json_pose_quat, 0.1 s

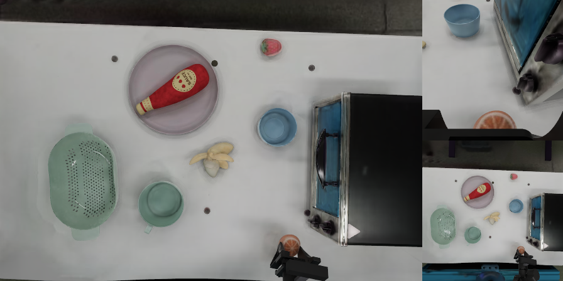R 241 -217 74, 77 -15 -62, -19 -98 -1, 48. Camera 516 27 1046, 2 -2 -100, 2 -100 2
{"arm": {"position": [0.241, -0.217, 0.074], "rotation": [0.039, 0.897, -0.088, 0.432], "gripper": 0.048}}

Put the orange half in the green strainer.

{"arm": {"position": [0.243, -0.220, 0.086], "rotation": [0.043, 0.895, -0.086, 0.435], "gripper": 0.003}}
